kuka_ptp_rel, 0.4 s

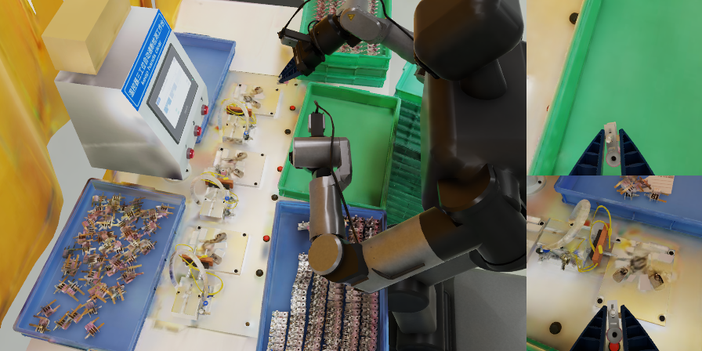R joints -2 -38 -27 -106 123 -73 64, 415 -409 123, 64 19 -74, 28 -96 0, 12. L joints -53 19 -61 -100 -132 -64 -89, 296 -154 68, 10 -56 -82, -98 -18 0, 12. Camera 271 727 1192, 11 -58 -80, -98 -18 0

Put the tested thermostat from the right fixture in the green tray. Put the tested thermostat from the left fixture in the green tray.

R: PTP_REL {A1 17.16, A2 17.28, A3 -8.85, A4 -11.72, A5 -1.80, A6 0.34, A7 -13.40}
R: GRIP(0.0)
L: PTP_REL {A1 0.00, A2 0.01, A3 0.00, A4 -0.01, A5 -0.02, A6 0.05, A7 0.00}
L: GRIP(0.0)
